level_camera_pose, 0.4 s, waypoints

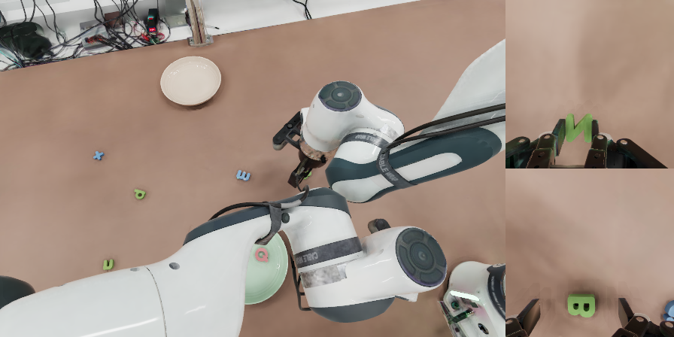R 149 732 293, 0 100 0, 65 0 76, 84. L 190 693 25, 0 100 2, 43 2 -90, 29. Camera 747, 0 92 38, 100 0 0
R537683323500600500565500576084 L548673256500600502543502410029

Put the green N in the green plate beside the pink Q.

L505664260500600500543500410000
